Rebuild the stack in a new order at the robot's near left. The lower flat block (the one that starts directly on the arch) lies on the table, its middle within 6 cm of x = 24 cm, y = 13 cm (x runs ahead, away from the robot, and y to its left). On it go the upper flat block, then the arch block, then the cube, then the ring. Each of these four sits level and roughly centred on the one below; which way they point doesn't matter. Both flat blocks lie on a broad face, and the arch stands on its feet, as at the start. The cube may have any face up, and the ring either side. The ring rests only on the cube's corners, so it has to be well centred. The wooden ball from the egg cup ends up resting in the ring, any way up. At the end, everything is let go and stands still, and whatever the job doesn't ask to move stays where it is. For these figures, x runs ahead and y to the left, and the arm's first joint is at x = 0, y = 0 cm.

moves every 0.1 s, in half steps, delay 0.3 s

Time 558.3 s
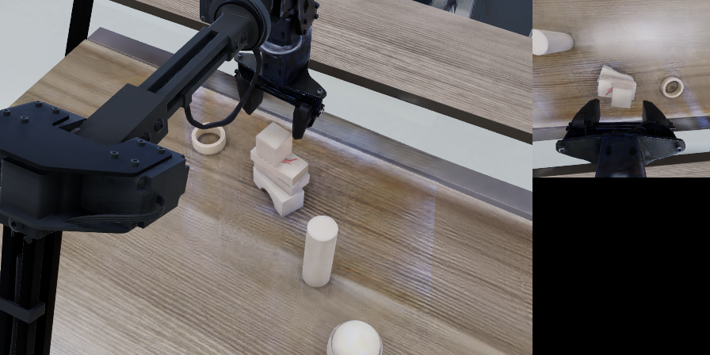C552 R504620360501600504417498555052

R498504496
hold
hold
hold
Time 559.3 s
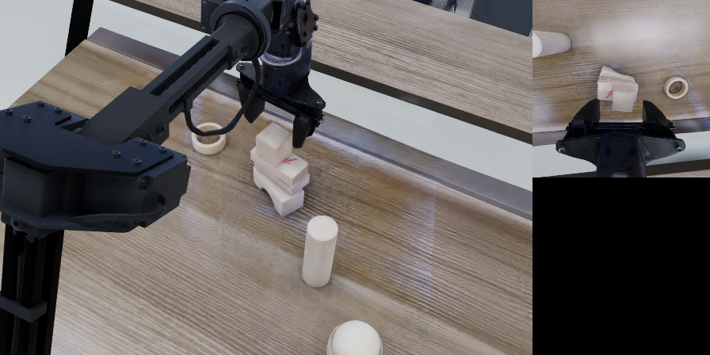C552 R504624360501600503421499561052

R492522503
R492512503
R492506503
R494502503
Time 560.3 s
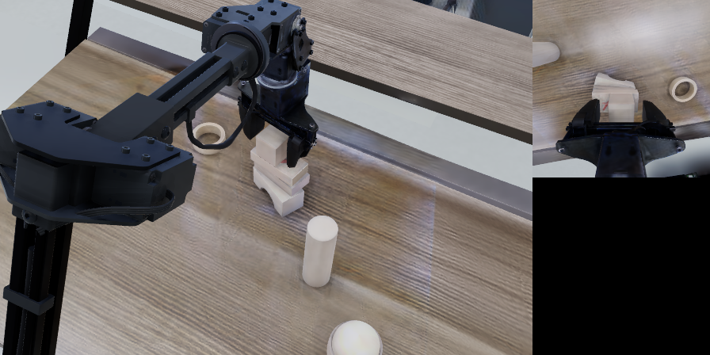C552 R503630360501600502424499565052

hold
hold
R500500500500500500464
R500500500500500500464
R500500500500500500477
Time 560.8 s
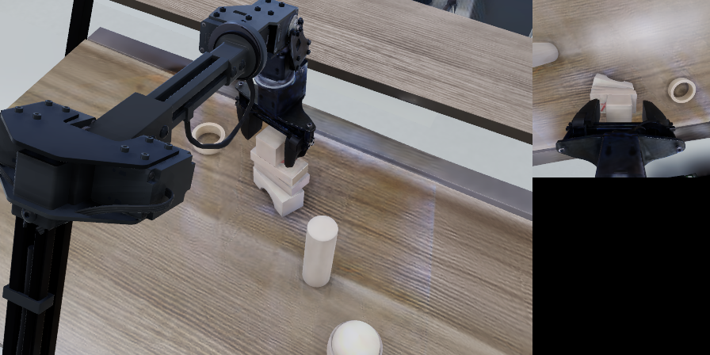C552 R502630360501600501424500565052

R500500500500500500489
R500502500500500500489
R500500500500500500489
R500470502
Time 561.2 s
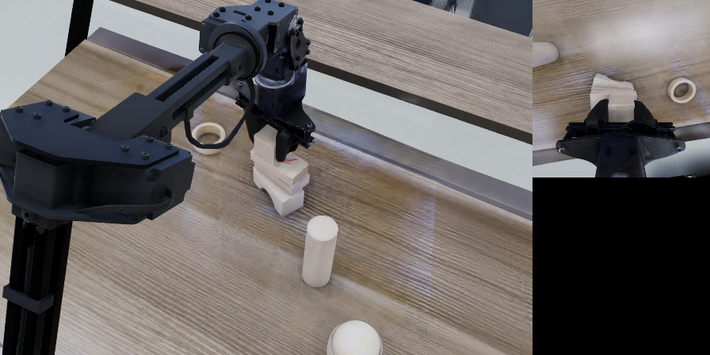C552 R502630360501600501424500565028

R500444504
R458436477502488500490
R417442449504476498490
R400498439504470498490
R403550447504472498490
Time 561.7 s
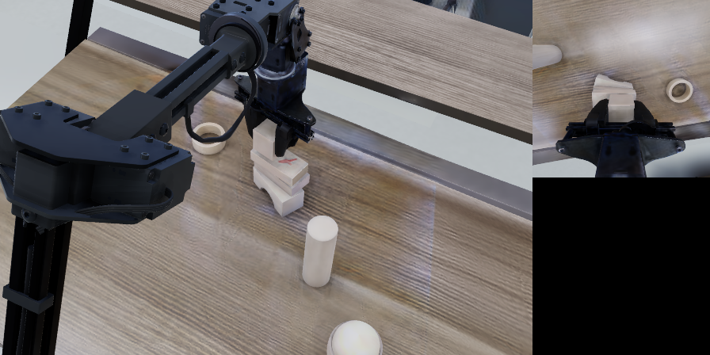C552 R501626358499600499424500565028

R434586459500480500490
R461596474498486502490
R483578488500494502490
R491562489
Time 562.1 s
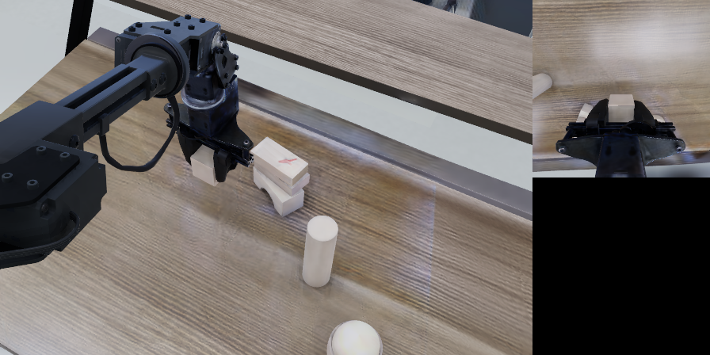C552 R483632349501600502414500552028

R495538493
R496522496
R496510498498498502518
R496504498498498502518
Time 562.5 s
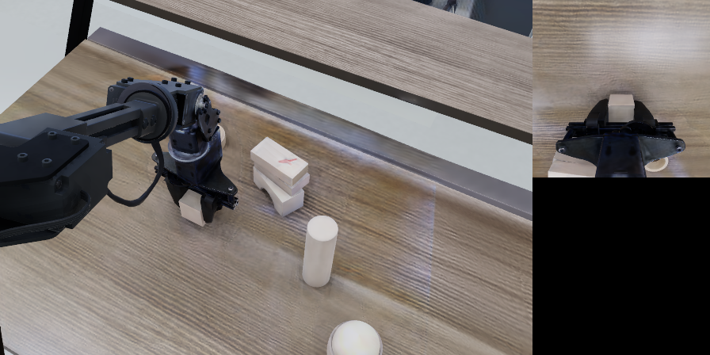C552 R482644348501600503413500550028

R496502498500498502513
hold
hold
hold
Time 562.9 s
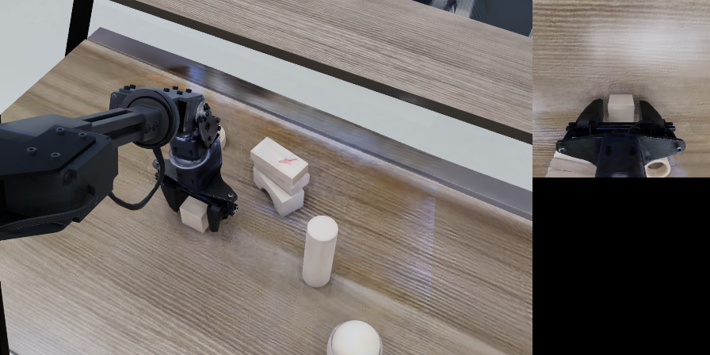C552 R482645348501600502413500550044

hold
hold
hold
hold
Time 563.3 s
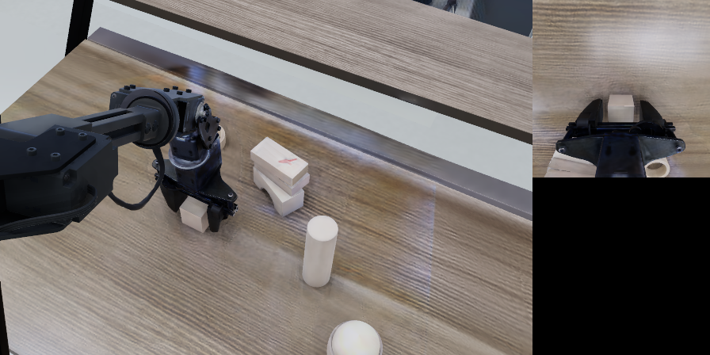C552 R481645347501600502413500549044

hold
R503476506500500500507
R507454513500500498507
R519420512500484498500
R531394513502466498500
R544404519506444499500
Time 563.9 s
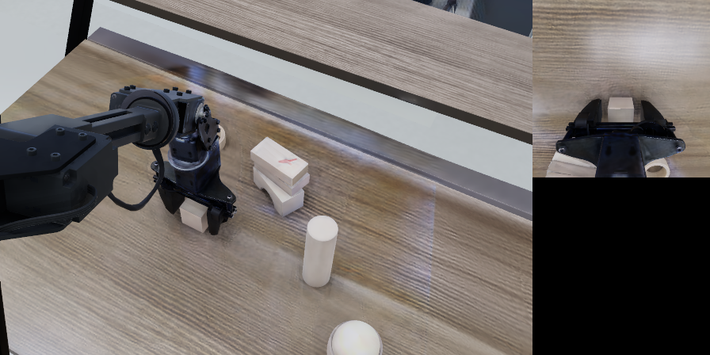C552 R481644346499600499413500549051

R556430522506430499500
R562458523504428498500
R565472527504428498500
R569488530502426498500
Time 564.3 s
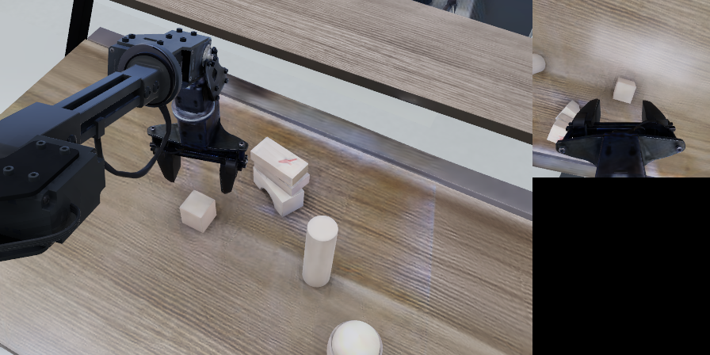C552 R486628350499600499400499508051

R571502530500428498500
R570518526498430498500
R566528519498428498500
R544536505498460500500
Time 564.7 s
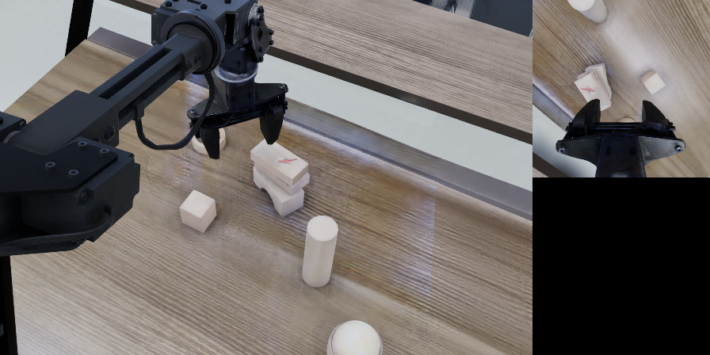C552 R497623356500600503412502452051

R523538490498492500500
R511522489
R509508493
R510500497
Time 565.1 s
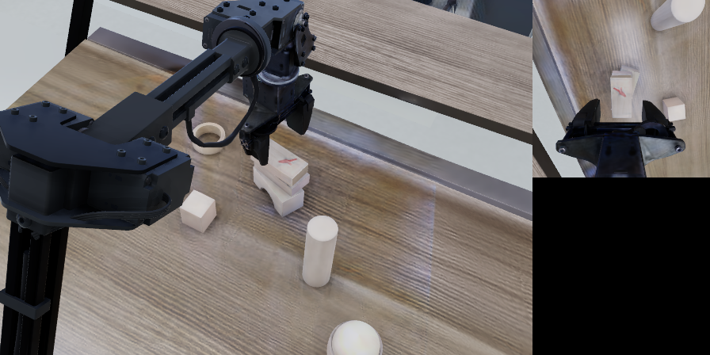C552 R504629359500600503432503426051

R511500495
R511500495
R508500497
R508500497
R506498499
R504500498
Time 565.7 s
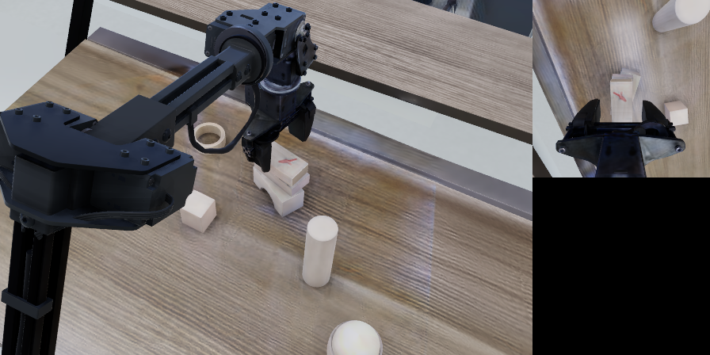C552 R504630358500600502432502426051

hold
hold
hold
R498518502
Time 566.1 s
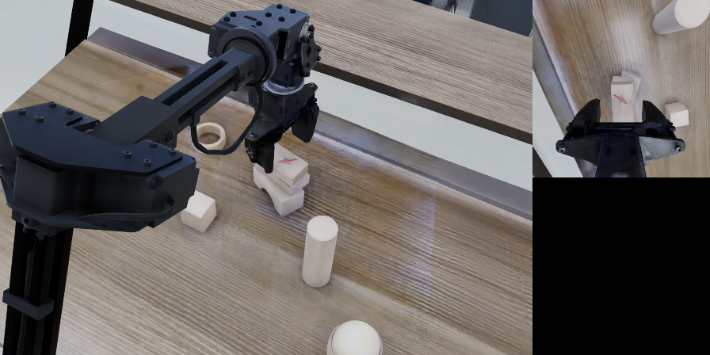C552 R505630358500600502432502427051

R492536503
R490542501
R488538499
R492528499
R492524499
R494516499
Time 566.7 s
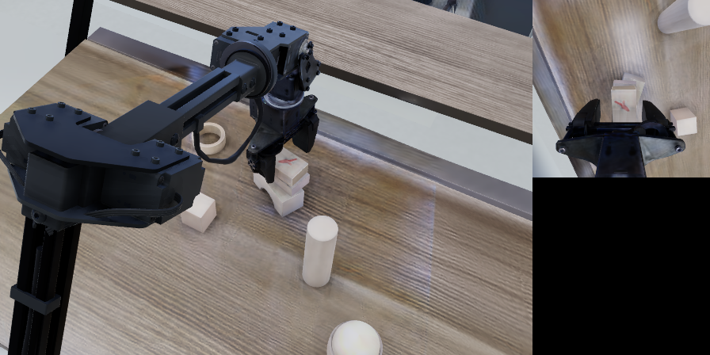C552 R505636358501600503432503427051

R494508499
R494502499
R494502499
R494502499
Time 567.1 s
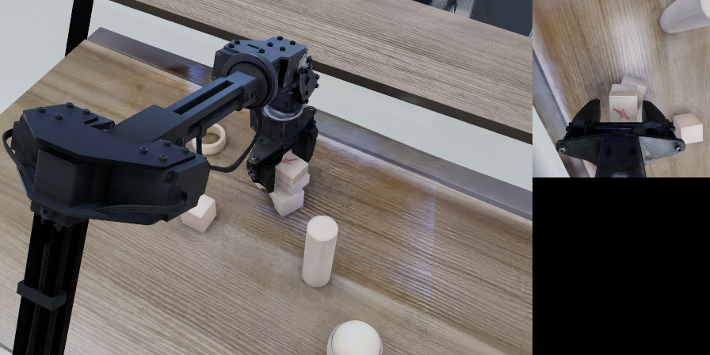C552 R505639358501600503432503427051

R494502501
R496500502
hold
hold
hold
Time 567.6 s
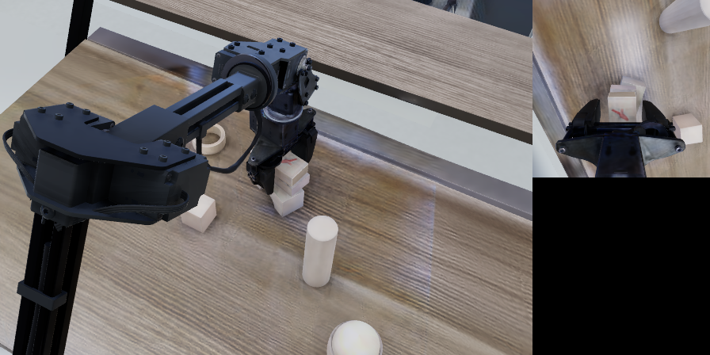C552 R505640358501600502432502427051

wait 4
R500498500498500500465
R500500500498500500465
R500500500500500500478
R500500502500500500488
R500500500500500500488
R500500500500500500488
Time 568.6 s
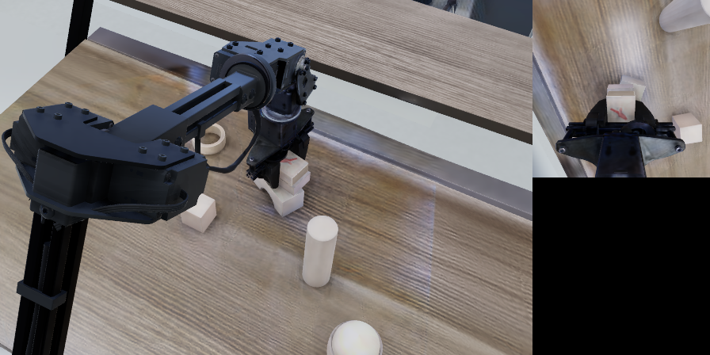C552 R505640358501600502432502426029

R502476504
R501450510500502500490
R462440484502528498490
R421440453502552496490
R392448436502550498490
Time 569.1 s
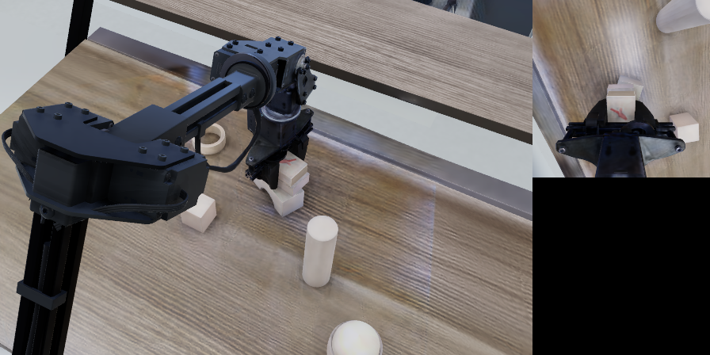C552 R504638358499600499432499427029

R386454439506542497490
R384474435504542498490
R384484437504542498490
R390512440504542498490
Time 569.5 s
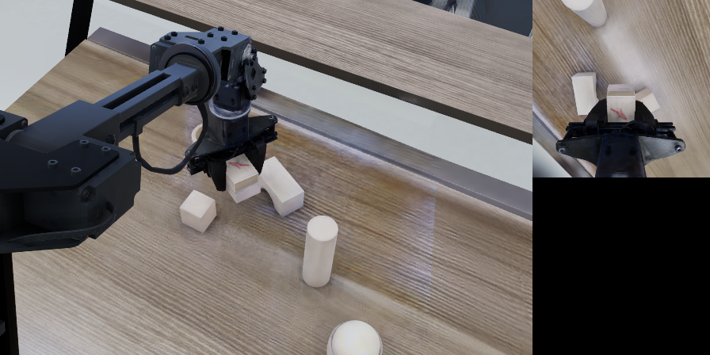C552 R486631347499600498409499458029

R396536442504542498490
R428562460502528500490
R458574477502514502490
R485566490500508502490
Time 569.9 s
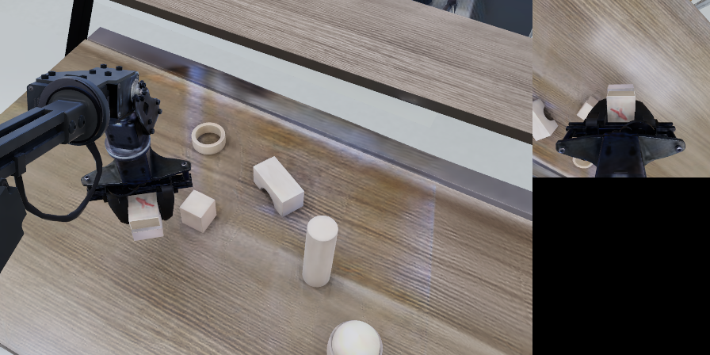C552 R465634335501600499400500492029

R493556489
R496534496
R496520496
R498510498500502500518
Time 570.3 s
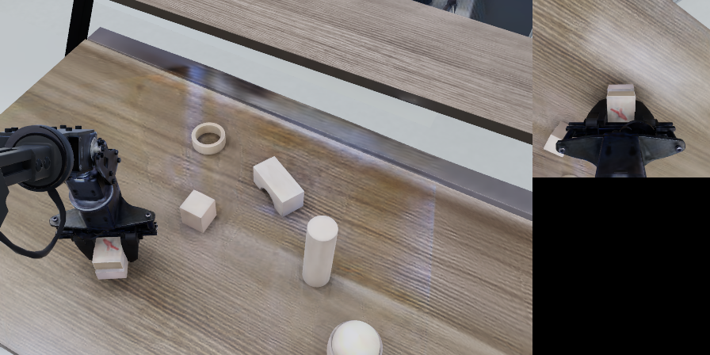C552 R460645334501600503400501496029

R498504498500502502518
R498502498500502502513
hold
hold
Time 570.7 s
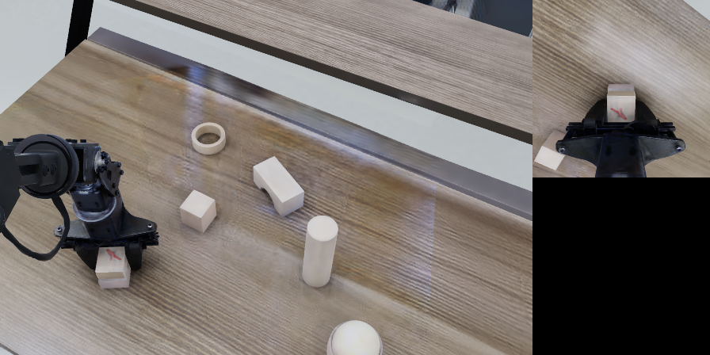C552 R460647333501600502400501497044

hold
hold
hold
hold
hold
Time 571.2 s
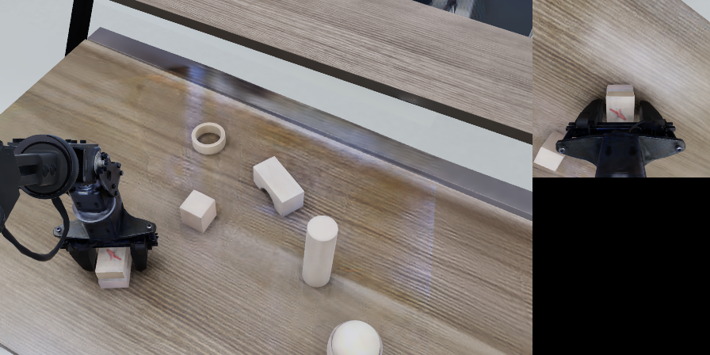C552 R460647333501600502400501497045

hold
R501476508500500500507
R500452514500500500507
R516416518502492500500
R532388524506484499500
R566406539508476499500
R599440551508468499500
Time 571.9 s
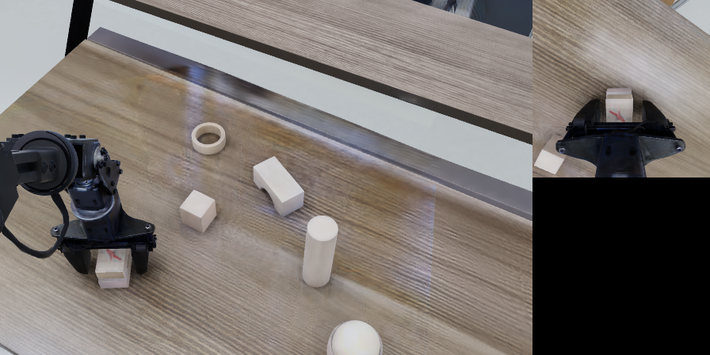C552 R460642332500600496400500495051

R622476562504470498500
R630496566500474498500
R631516569498474500500
R632524567498474500500
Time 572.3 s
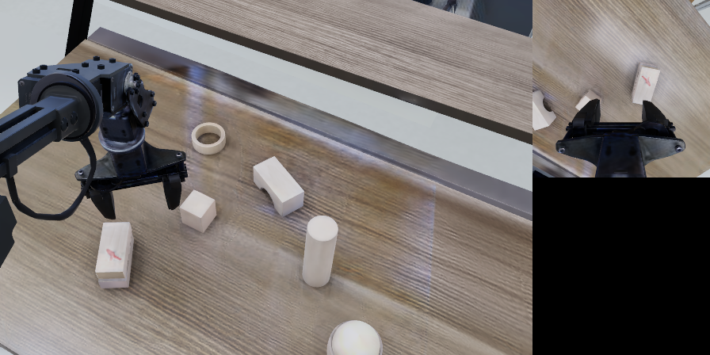C552 R475627342500600503404501472051

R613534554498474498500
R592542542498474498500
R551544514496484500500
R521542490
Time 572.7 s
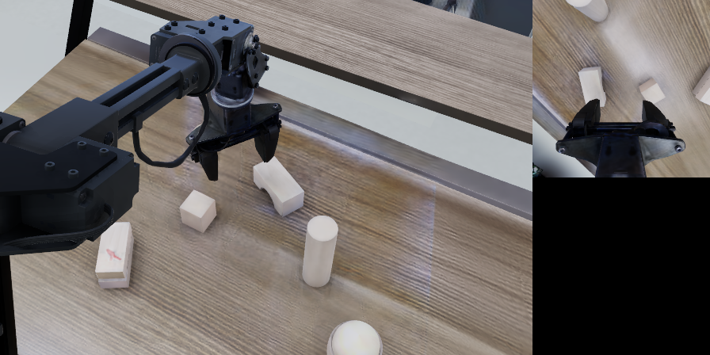C552 R498631356500600503412502452051

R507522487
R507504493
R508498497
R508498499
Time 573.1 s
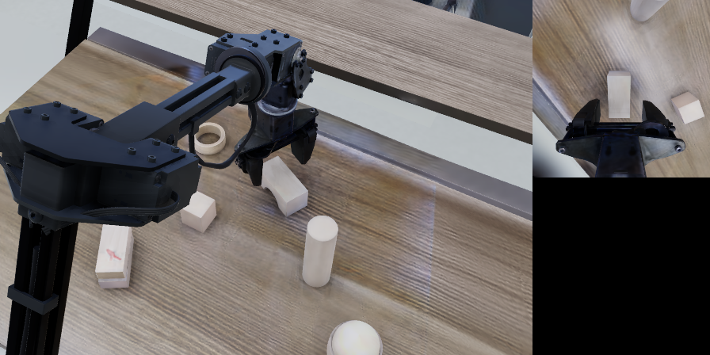C552 R503638357500600502416501446051

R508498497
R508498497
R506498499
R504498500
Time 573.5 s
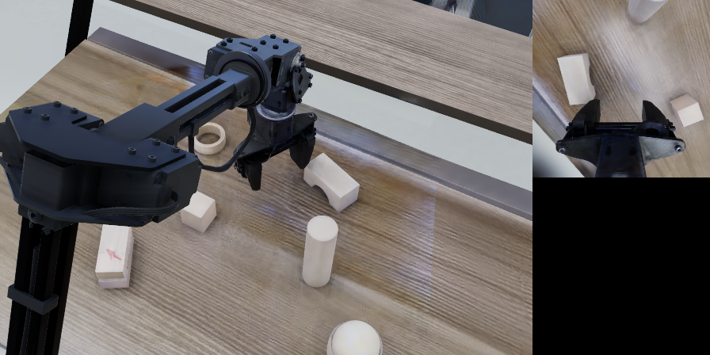C552 R503638357500600502416501446051

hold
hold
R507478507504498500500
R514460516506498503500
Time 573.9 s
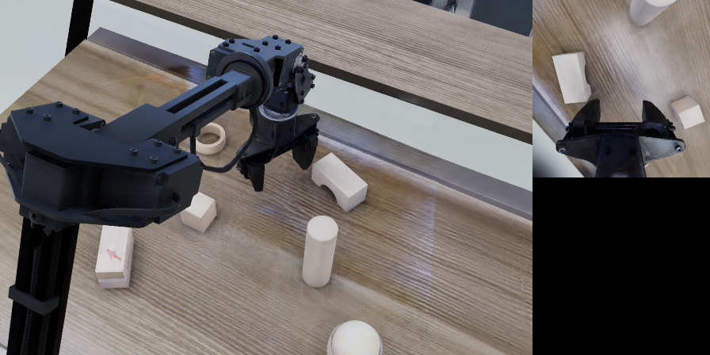C552 R504638357500600501416501446051

R544448517521494514500
R571444514534490522500
R586470505534494524500
R586496505532496524500
R547526497516498518500
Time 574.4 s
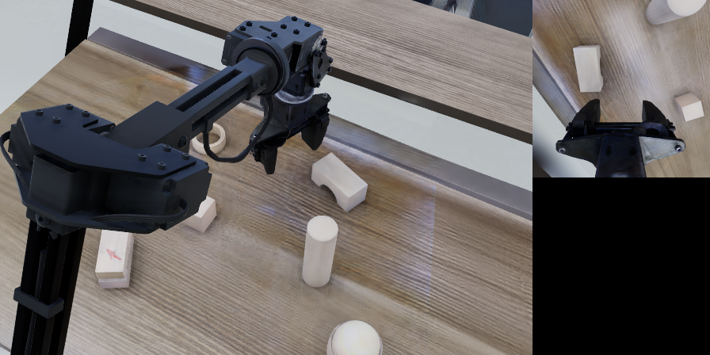C552 R510630360493599513421502439051

R515538490505500509500
R498520496
R492508501
R492502503
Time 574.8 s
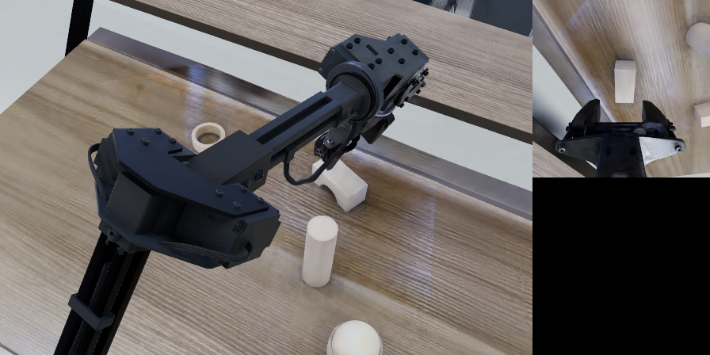C552 R523631358484595526422504437051

R492502503
R492502503
R494502503
R496500504
hold
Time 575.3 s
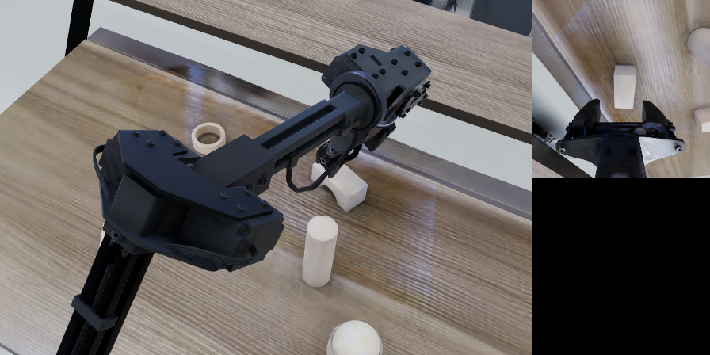C552 R522632358483595526422503437051

hold
R496518502
R494534503
R490542503
R489540505
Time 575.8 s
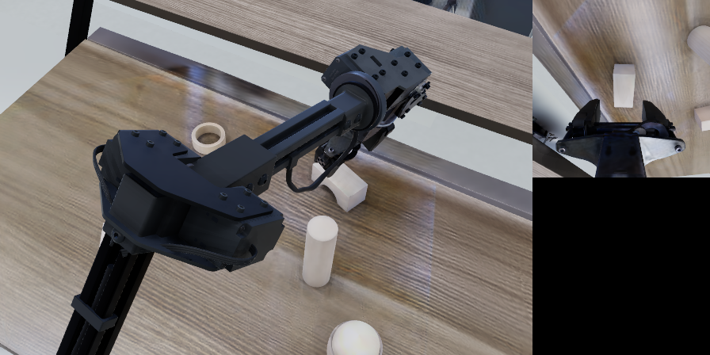C552 R522633359483595527422504438051

R490534503
R492530503
R494526501
R494522501
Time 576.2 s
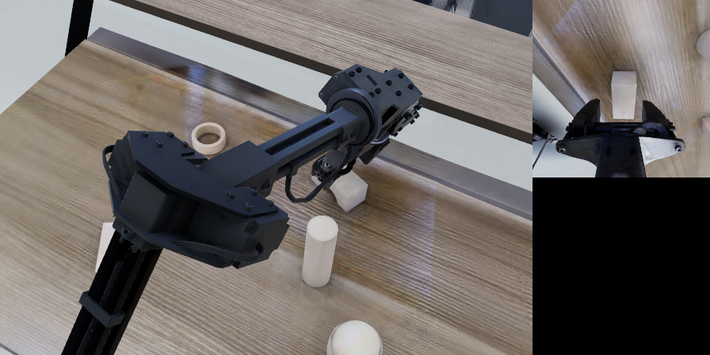C552 R522640359483595527422503438051

R496514502
R496506502
R496502504
R496502504
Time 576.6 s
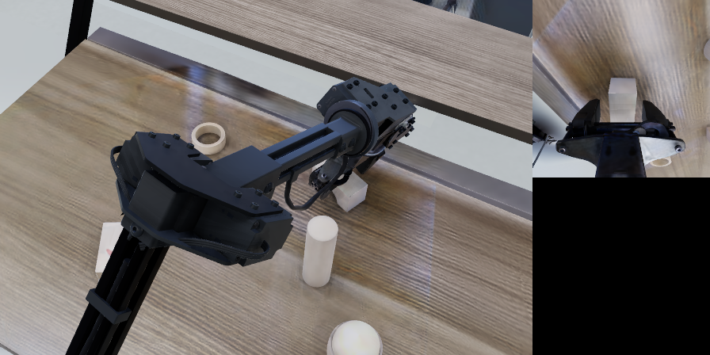C552 R521644359482595527422503438051

R496500504
R496500504
hold
hold
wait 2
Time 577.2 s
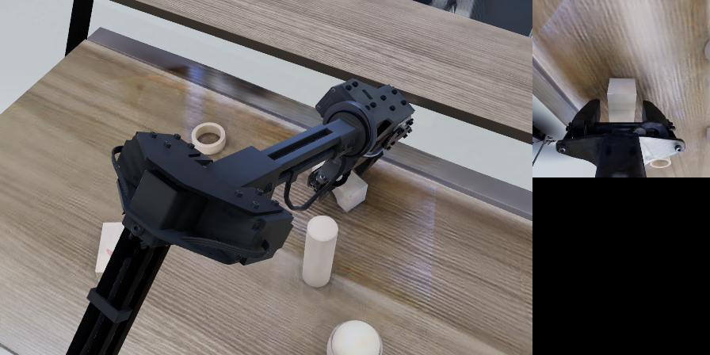C552 R521644359482595526422503437051

hold
R500500500500500502466
R500500500500500502466
R502500500500500500478
R500500498500500500489
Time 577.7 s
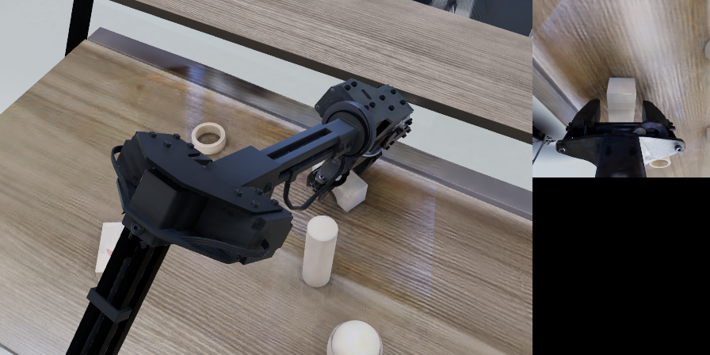C552 R521644359482595526422502437039

R500500498500500502489
R500500500500500500489
R500472496
R499446492
R461424474500518500490
R424410460502534498490
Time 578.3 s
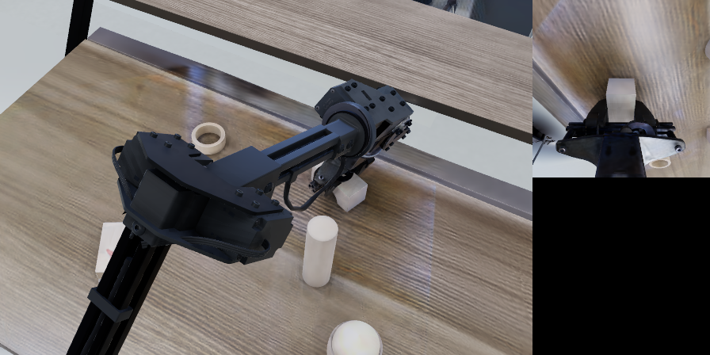C552 R520645359481595526422502437029

R396406455502536496490
R384410461505530494490
R378420459505526494490
R380426455503526494490
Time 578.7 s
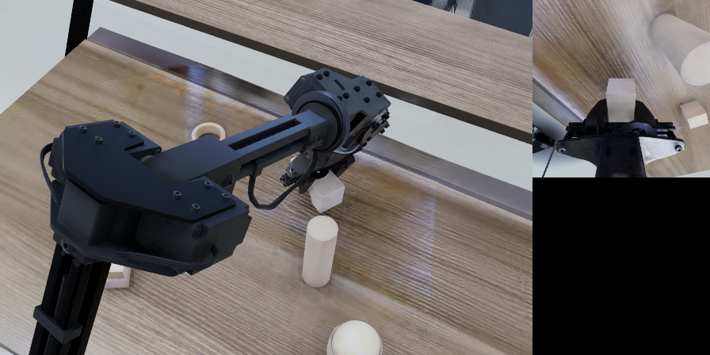C552 R508632352483595528412498453029

R376436454502526496490
R372446454505526494490
R376486454505528494490
R378518455504530496490
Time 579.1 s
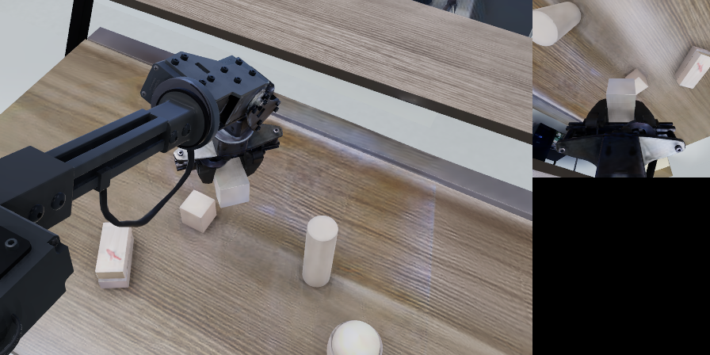C552 R484620343490595530403497475029

R415560467502518498490
R452582483502504496490
R485576490
R495562491
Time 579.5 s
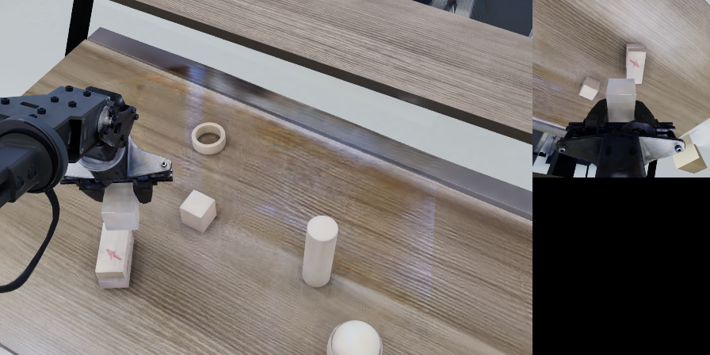C552 R462623336497594534400499496029

R498534496
R498514496
hold
hold
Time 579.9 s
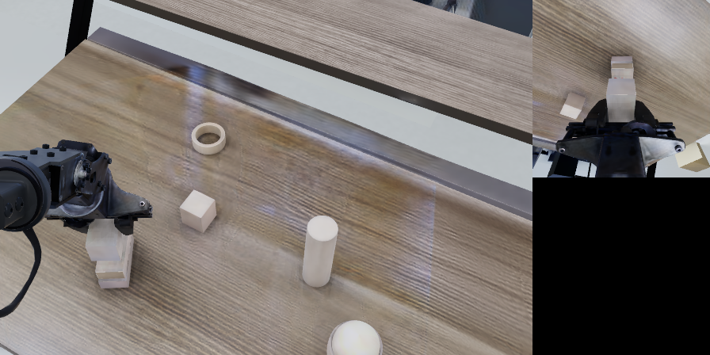C552 R461633335499594534400500498029

hold
R500506498
R500512498
R500514498
R500514498
R500514498
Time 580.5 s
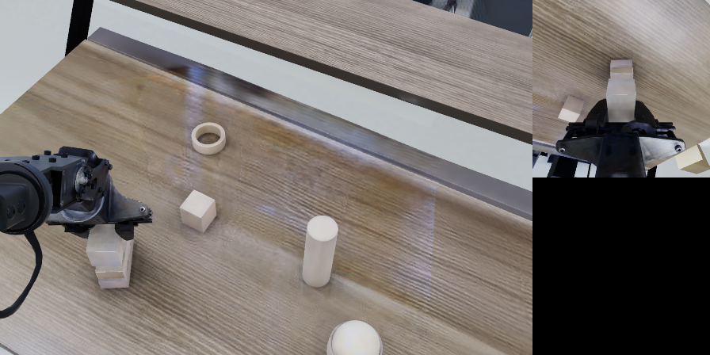C552 R460634335500594535400501498029

R500510498500502500523
R498504498500500500523
R498500500500500500517
hold
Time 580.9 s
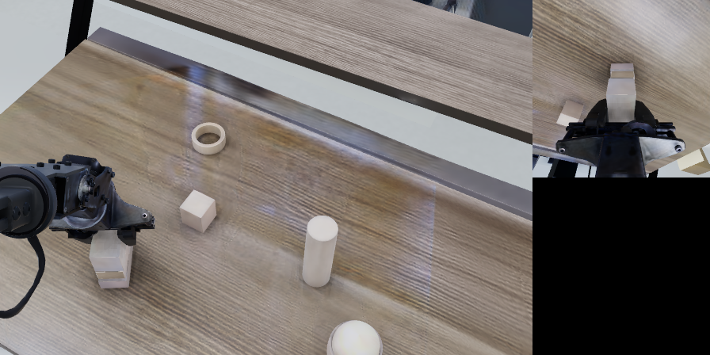C552 R461637335500594535400501498035

hold
hold
hold
hold
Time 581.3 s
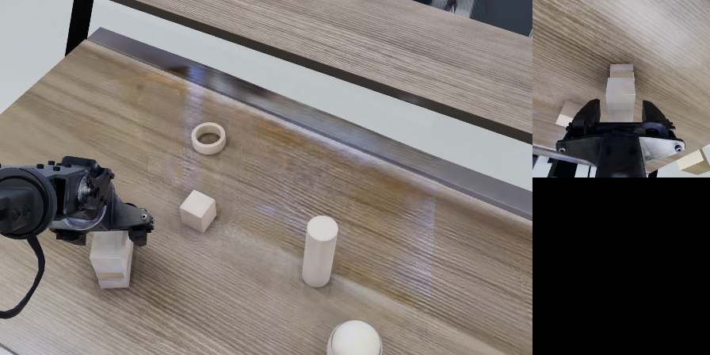C552 R460637335500594535400501498051

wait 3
R501480506
R502456514
R514420518498508500500
R526392521496516500500
R558412538486540500500
R587446554474560501500
R596506559471562505500
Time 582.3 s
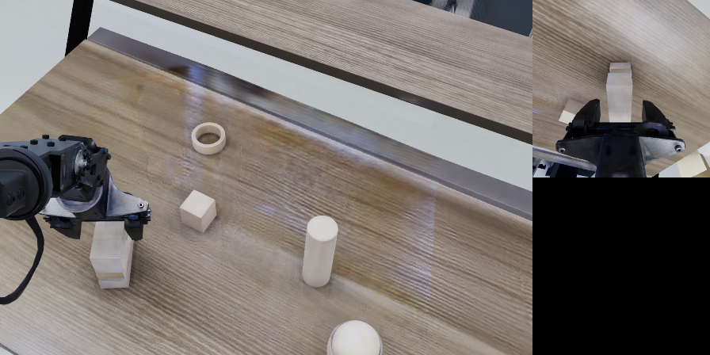C552 R461627335500597526400499501051

R591560554469556511500
R567580535475538509500
R544580523485524506500
R522562504496512502500
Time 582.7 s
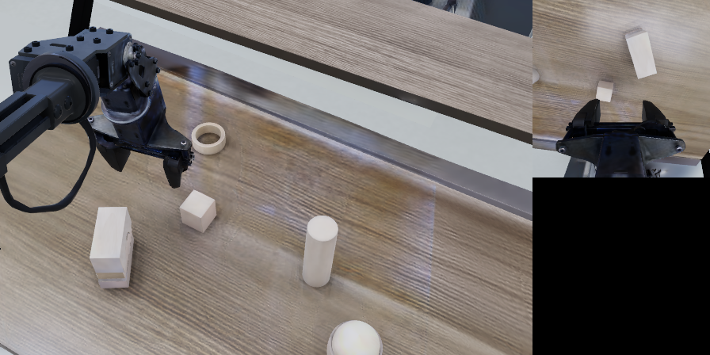C552 R476624346503600508408499539051

R511544495502506500500
R505520494
R505508494
R506498501
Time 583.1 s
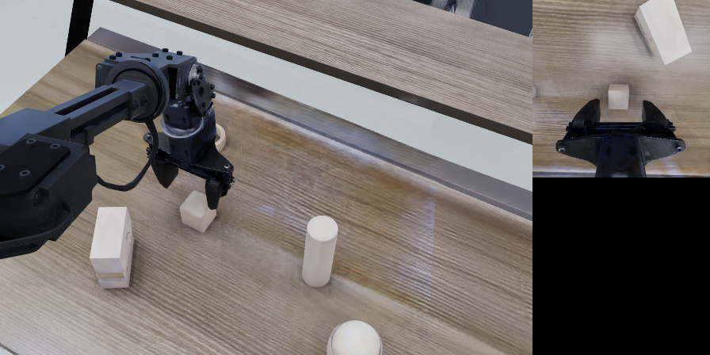C552 R481636348502600503411500547051

R506498501
R506498501
R504500500
hold
hold
